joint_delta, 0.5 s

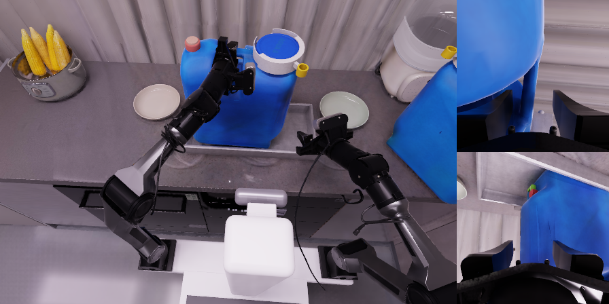R joints 21 58 -54 9 31 -8, 297 -169 238, 79 35 -50, -40 92 1, 55. L joints -36 94 -99 51 25 36, 449 59 387, 95 -29 -8, 10 3 99, 45. Camera -155 43 857, 52 3 -85, 4 -100 -1

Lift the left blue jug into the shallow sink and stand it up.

R500500500500500500499 L500509503494530505517
